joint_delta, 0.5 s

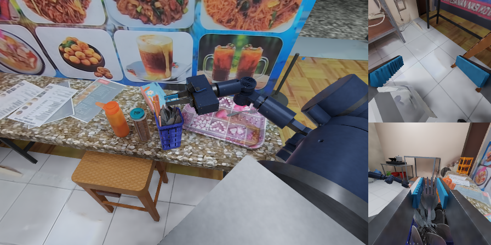R joints 110 -62 83 79 -67 62 -83, 514 -324 255, 47 88 -4, 88 -47 3, 24. L joints -81 -95 98 -77 28 22 -25, 579 421 -158, 75 1 -66, -1 -100 -3, 91. Torso joints 557. Base. Head -42 50. Camera 133 -55 682, 48 -43 -76, -67 -74 -1

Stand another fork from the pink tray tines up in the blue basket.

R496475510451518524449476 B500500500
